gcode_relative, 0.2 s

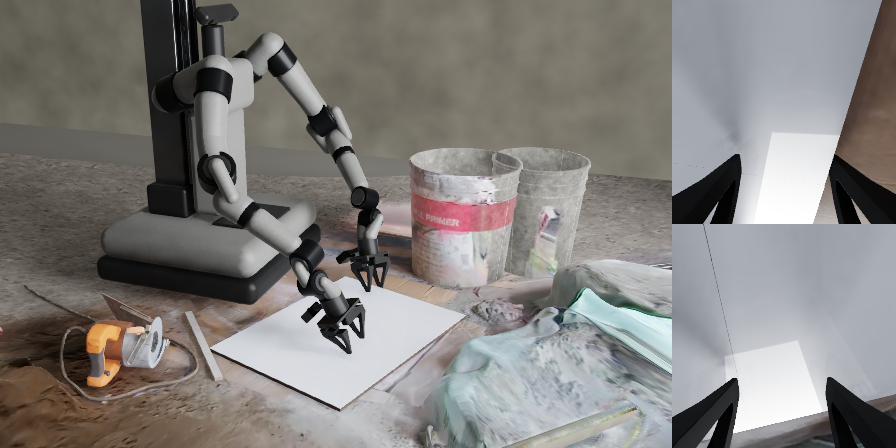R 492 -292 34, 40 14 -91, 21 95 24, 55. L 431 45 21, 26 -26 -93, 34 93 -16, 54. Camera 985 -1702 875, -34 88 -34, 93 36 0

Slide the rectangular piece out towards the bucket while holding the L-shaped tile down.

T1 G91 G1 X-2.1 Y0.0 Z-1.6 A0.0 B0.0 C0.0 S55.3
T2 G91 G1 X-2.1 Y-7.1 Z2.0 A0.7 B-0.3 C0.2 S54.0
